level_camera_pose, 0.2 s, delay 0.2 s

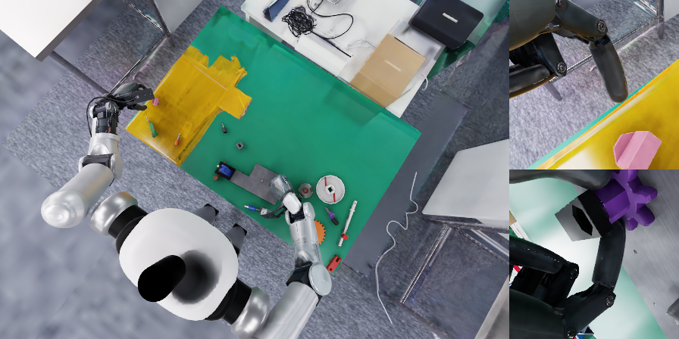R 112 1091 53, 25 94 23, -63 -2 78, 19, tips 70 131 57, 54 126 141, 33 96 74, 11 104 76, -12 113 68. L -485 1036 458, 38 92 -1, -20 8 -98, 54, tips 54 -120 102, 2 -148 153, -10 -96 73, -31 -98 75, -50 -97 68. Camera 1117, 1 99 13, 100 -1 0
R528773263525594523437498578019t500500500i500500500m500500500r500500500l500500500 L379759365538592499480508402054t500500500i500500500m500500500r500500500l500500500

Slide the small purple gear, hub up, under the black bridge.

R528773263525594523438498578028 L379759364538592499480508402058t500499499
